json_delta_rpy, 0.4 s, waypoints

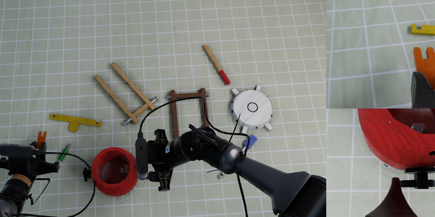R 240 71 80, 0 50 -87, 100 4 2, 47. L 313 354 43, 81 -11 -58, -12 -99 1, 19. Camera -5 42 1074, 37 -2 -93, -4 -100 0

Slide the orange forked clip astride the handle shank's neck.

{"right": {"position": {"x": 0.0, "y": 0.1, "z": 0.0}}, "left": {"position": {"x": -14.2, "y": -32.8, "z": 88.2}, "rotation": {"roll": -12.7, "pitch": -2.8, "yaw": 18.5}, "grip": 0.00}}
